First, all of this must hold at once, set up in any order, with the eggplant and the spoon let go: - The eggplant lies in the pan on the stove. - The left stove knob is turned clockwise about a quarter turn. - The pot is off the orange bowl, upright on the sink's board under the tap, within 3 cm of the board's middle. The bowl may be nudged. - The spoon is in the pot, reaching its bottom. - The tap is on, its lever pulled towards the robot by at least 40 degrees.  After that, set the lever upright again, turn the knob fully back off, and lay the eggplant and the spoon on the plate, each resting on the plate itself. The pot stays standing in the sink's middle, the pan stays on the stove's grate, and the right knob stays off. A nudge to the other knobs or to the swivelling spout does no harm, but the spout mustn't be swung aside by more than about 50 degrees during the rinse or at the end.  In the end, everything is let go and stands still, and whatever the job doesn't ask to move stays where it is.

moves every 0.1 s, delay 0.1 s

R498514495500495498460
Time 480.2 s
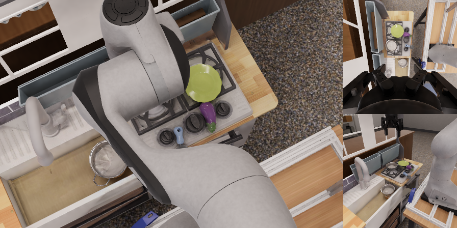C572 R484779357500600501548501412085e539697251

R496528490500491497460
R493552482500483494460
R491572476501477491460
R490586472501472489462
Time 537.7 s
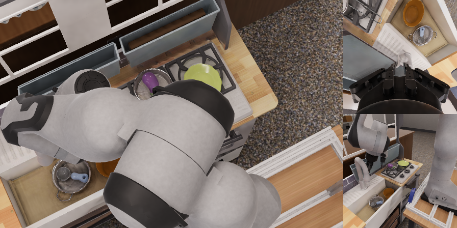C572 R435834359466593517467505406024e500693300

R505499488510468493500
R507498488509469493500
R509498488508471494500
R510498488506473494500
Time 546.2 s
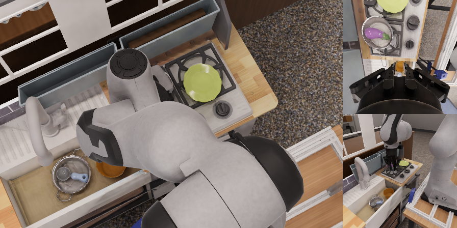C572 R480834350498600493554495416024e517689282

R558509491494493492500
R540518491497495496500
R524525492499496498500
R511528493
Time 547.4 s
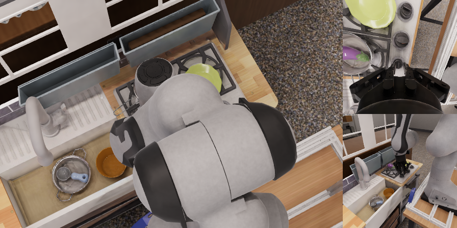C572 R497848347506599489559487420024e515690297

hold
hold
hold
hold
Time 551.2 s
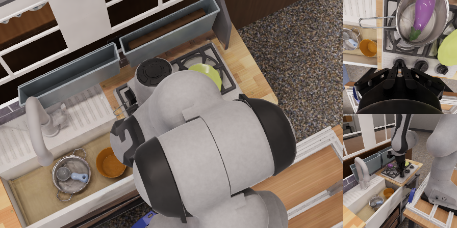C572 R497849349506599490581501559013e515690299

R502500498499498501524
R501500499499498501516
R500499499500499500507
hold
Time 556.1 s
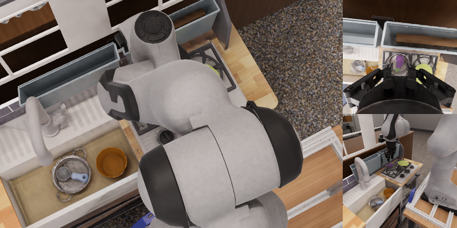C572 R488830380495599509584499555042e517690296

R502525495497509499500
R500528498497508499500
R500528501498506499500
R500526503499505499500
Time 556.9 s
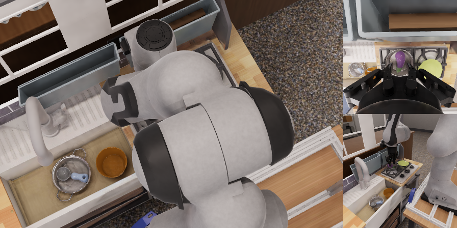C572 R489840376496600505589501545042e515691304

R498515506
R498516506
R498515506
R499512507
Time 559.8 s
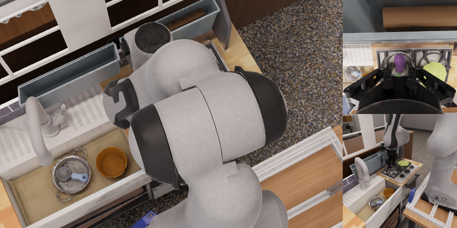C572 R489845378497600506590500544042e513693310

hold
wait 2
R500500500500500500460
R500500500500500500460
R500500500500500500461
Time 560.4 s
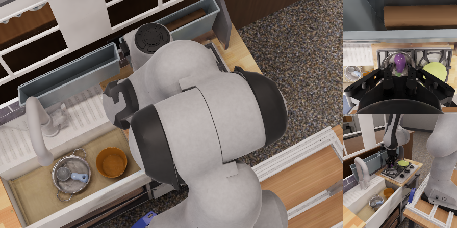C572 R489845378497600506589500545035e513693310

R500500500500500500469
R500501500500500500472
R500501500500500500472
R500501500500500500472
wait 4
R502487500
R503474501
R519463503500497500490
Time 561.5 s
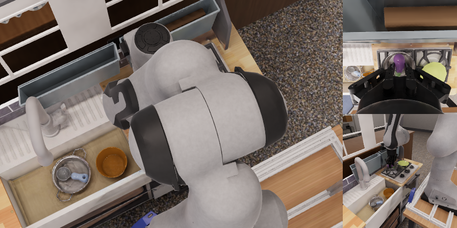C572 R489844378497600506589500545028e514693309

R534456504499496500490
R551465506499494501490
R561477506499493501490
R565490505499492501490
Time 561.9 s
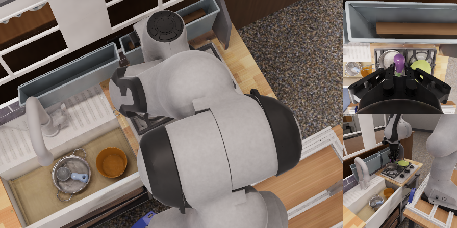C572 R498835381497600507588499548028e517690301

R564499504498492501490
R558502504498492501490
R552502505498492501490
R533502504498494501490
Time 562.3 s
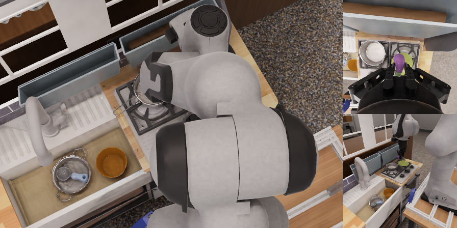C572 R518833383497600508584498554028e522690298

R516502504498496501490
R503502504498498502490
R498502504498498502490
R498501504498499502490
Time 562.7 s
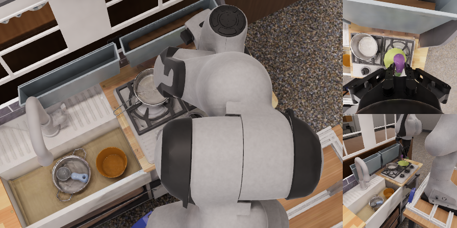C572 R524833383497600508582498557028e523690298

R498501504498499501490
R498501504
R499501503
R500501502
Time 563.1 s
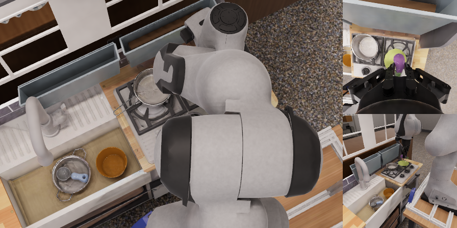C572 R524833384496600506582499558028e523690299

hold
hold
hold
hold
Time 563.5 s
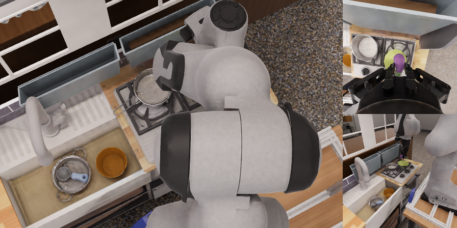C572 R524834385496600506582500558028e523690301

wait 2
R499507498
R498514498
R498518497
R498520498
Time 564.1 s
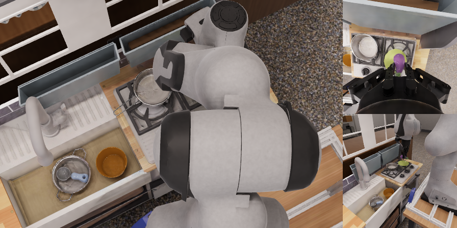C572 R524835384496600505582501558028e522690302

R499517500
R500515501
R500513502
R500512503
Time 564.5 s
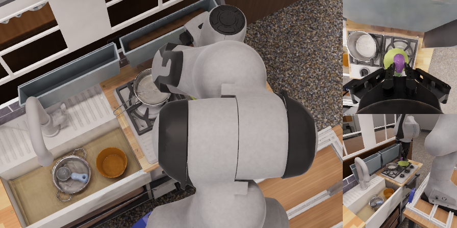C572 R523839383496600504582502558028e522691306

R500512503
R500512503
R500510503
R500507503
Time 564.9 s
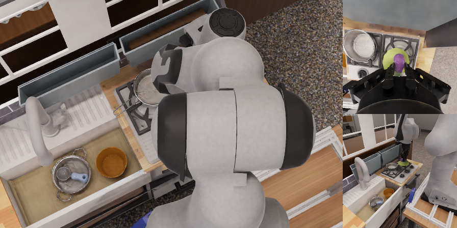C572 R523842383495600504582502558028e522692309

R500505504
R500503504
R500502504
R501502504
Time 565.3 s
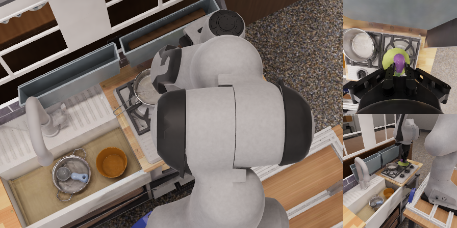C572 R523843383496600504582501558028e521693310

R500502503
hold
hold
hold
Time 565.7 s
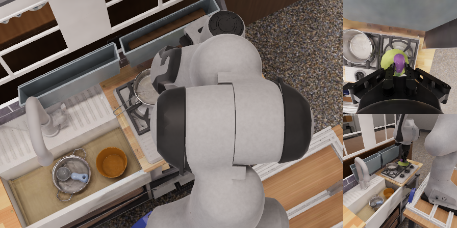C572 R524844384496600506582500558028e521693311

hold
hold
hold
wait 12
R500499499500500500515
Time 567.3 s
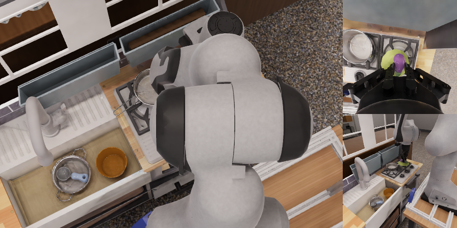C572 R523844384496600506582500558028e521693311

R500499499500500500515
R500499500500500500515
R500499500500500500509
hold
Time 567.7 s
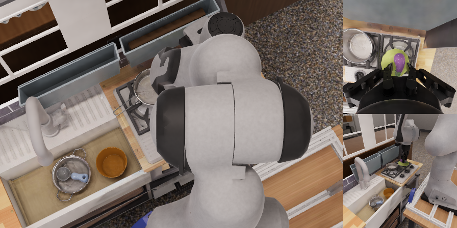C572 R523844383496600506582500558042e521693311

hold
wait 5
R500486500
R499473499
R492455487498514501500
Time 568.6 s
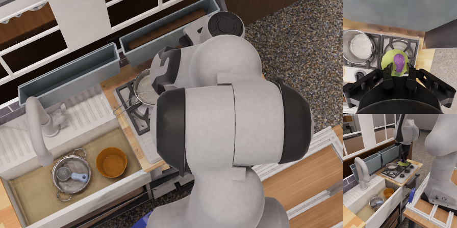C572 R523843384496600506582499558042e521692308

R484441475498527502500
R462452459497542503500
R442468447496551503500
R427489438494556502500
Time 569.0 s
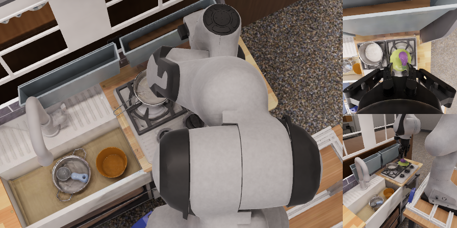C572 R517830379495600505594503533042e522689293

R420504435493559501500
R418511437493562501500
R418513439493563501500
R418514441493565500500
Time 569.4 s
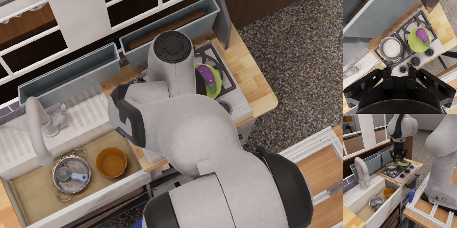C572 R494830362495600502597505477042e518689279

R416514443493565500500
R418520446494564501500
R419527448494562502500
R425539454495557505500
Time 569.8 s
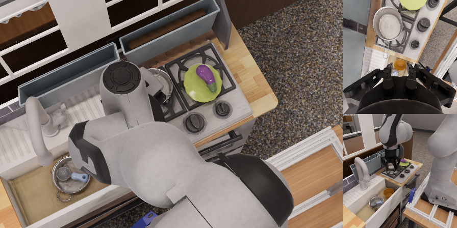C572 R472833346495600500568503427042e514689276

R431550460494551508500
R438558465493545511500
R442563468492541513500
R446562472491536513500
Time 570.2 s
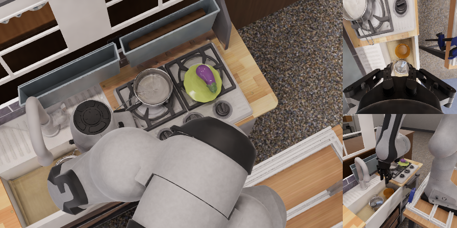C572 R454843334489599505525507403042e505691289

R449561473491533512500
R462546480491523509500
R473532487493514505500
R482519494495508503500
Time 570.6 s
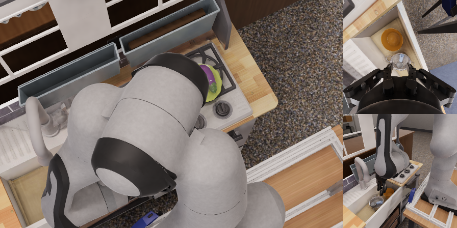C572 R444857327480598504497503400042e494700314

R486509499497505502500e494514522
R489504501498504502500
R490503500499502502500
R492504500
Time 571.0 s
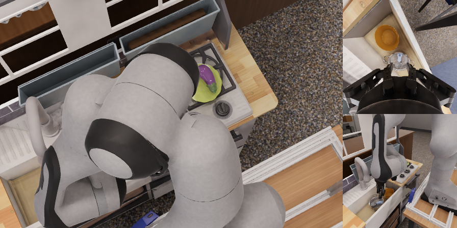C572 R442859327479598503491501400042e491704320

R496504500
R499504500
R500502500
hold
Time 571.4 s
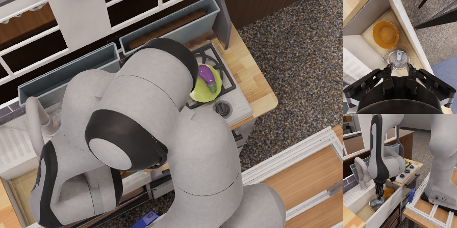C572 R440860327478598502491500400042e491705323

hold
R500498499
R501498500
R501498500
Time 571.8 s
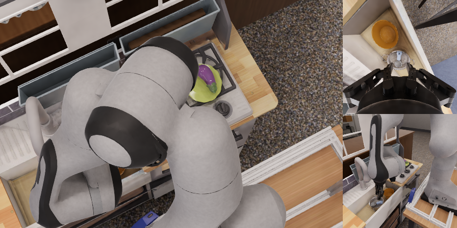C572 R440861327478598502491500400042e491706323

R502499500
R502499500
R502499500
R502499500
R502499500
R502499500
R502499500
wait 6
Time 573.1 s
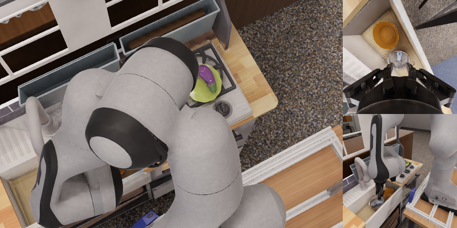C572 R440860327478598502491500400042e491705323

hold
hold
R497512500498503500485
R496523501497507500485
R496524501497507500487
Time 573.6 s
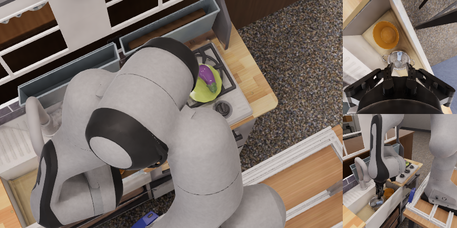C572 R441860327478598502490500400036e491706324

R493530501496506500500
R491532500496505500500
R490529501497505500500
R489528501498503500500
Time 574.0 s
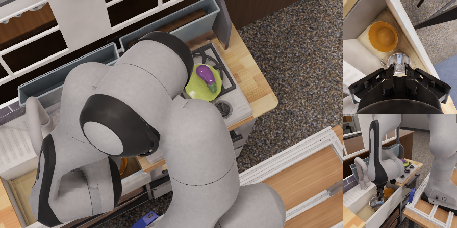C572 R441866327479598501485498401027e488711329

R490525501
R490523501
R492519501
R492518502
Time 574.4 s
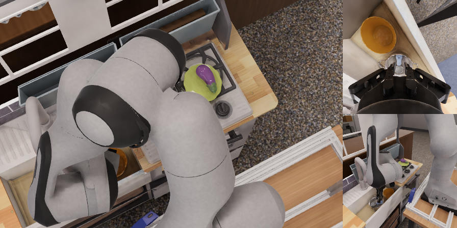C572 R439870327480598500483497401027e485716333

R493517502
R493518502
R493519502
R494517502e489517509
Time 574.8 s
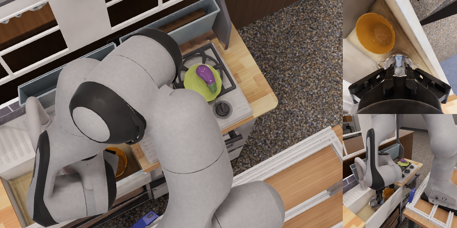C572 R439873327480598500482497402027e483719334

R494514502e491514507
R495511502
R495509501
R494508501
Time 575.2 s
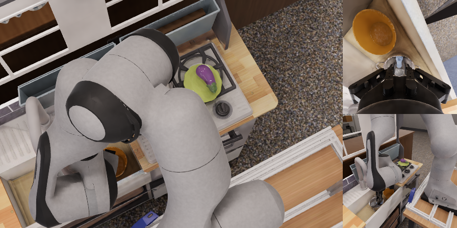C572 R439875327480598500484497401027e482721335

R495508501
R496507501
R497506500
R499504500
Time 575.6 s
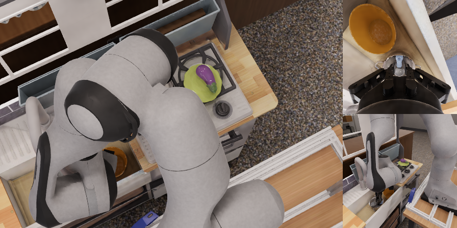C572 R437876327479598500484497401027e481722336

hold
hold
hold
R500498500
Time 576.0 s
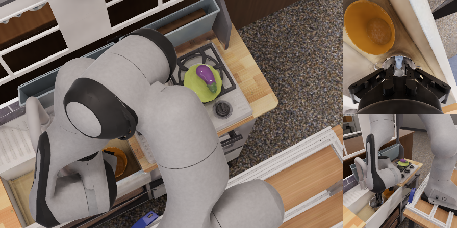C572 R437877327479598500483496401027e481723337

R500498500
R500498500
R500498500
R500498500
R500498500
R500498500
R500498500
R500498500
R500498500
R500498500
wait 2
R501499498
R501500498
R502500498
R502500498500500500473
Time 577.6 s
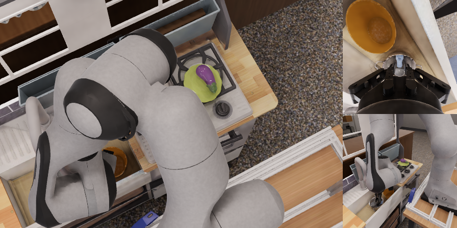C572 R437877328479598500483497401027e481723337

R501500499500500500473
R501499500500500500475
R500499500500501500484
R500500500500501500484
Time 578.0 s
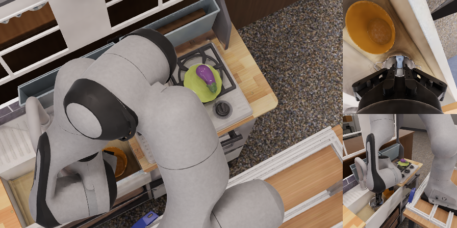C572 R437877327479598500484497401016e481723337

R500500500500500500484
hold
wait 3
R503487501
R506474501
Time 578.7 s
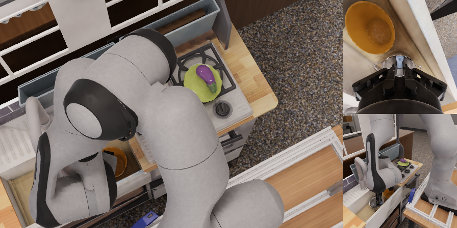C572 R437877327479598500483497401016e482722336

R514454502498500499490
R522439503495500497490
R535429510494502494490
R546423517496504492490
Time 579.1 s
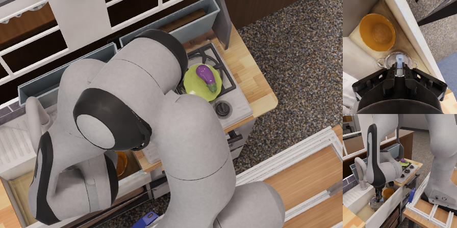C572 R439867327480598497484493402016e488711327

R557422523499508491490
R564424526502512490490
R569429529503513490490
R572434530504514490490
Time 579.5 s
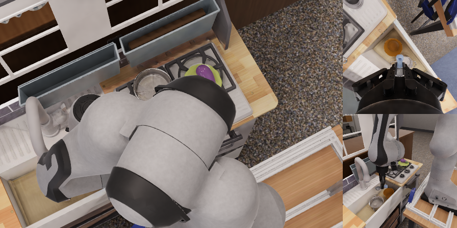C572 R452847334487599494476491403016e503693298

R576445538504516492490
R577455544504517494490
R578469550503518496490
R577481553502519498490
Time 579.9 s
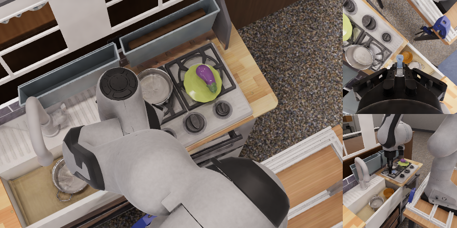C572 R474832347494600500460498408016e514690273

R575489555502519499490
R572494556501518500490
R565501557501517502490
R558507558502517504490
